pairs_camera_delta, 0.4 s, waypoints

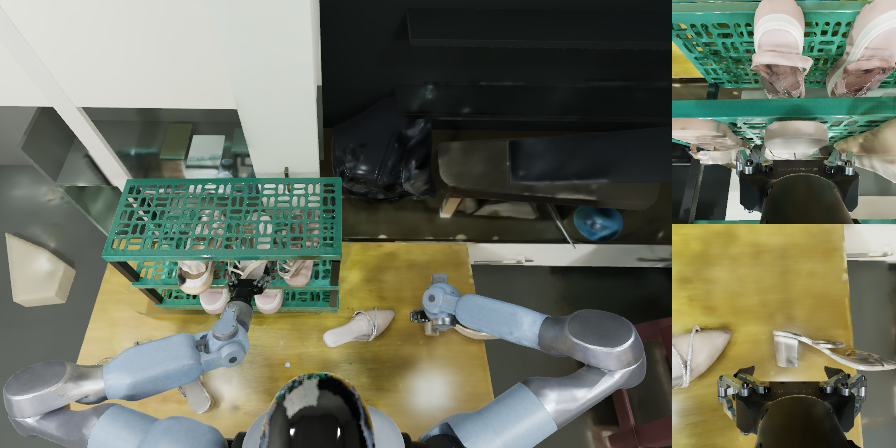R 305 305 1249, 15 39 91, 99 1 -16, 102. L -241 117 1170, 2 -55 84, -100 -4 0, 78. Camera 1361, 1 -49 -87

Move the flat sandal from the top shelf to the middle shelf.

R: position x=+0 y=+0 z=+0 rotation rx=-0.1 ry=+0.0 rz=+0.4 grip=+1 | L: position x=+10 y=-9 z=+20 rotation rx=-0.6 ry=-0.6 rz=-1.4 grip=-41
